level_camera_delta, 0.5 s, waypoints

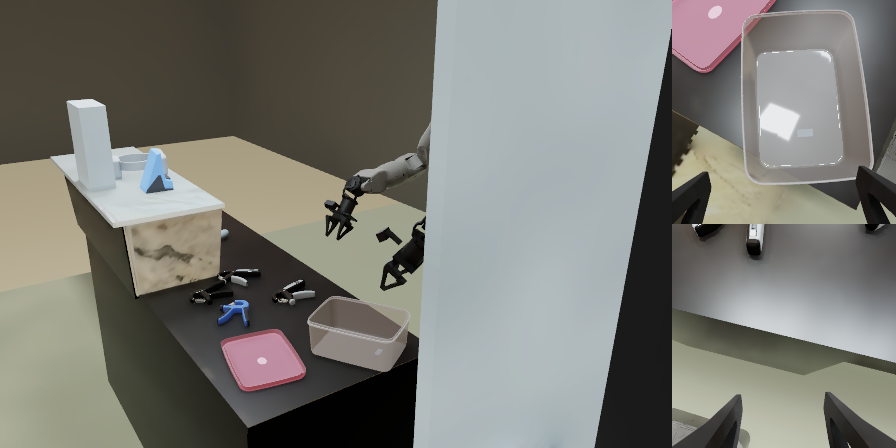R -10 808 2091, -42 77 -47, -74 1 67, 52. L 145 675 1423, -51 82 26, 47 0 88, 89. Base. Head 0 55. Camera 937, 0 34 94, 100 0 0

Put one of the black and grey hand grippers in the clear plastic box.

R500500500500500500499 L500500500 B523510500 E500501
